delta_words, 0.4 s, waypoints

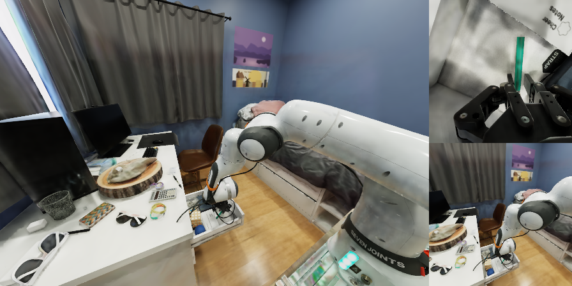R 42 762 597, 0 100 0, -79 0 61, 24. Camera 523, -1 39 92, 100 1 0

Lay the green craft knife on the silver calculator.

R tipaway 0 close 24
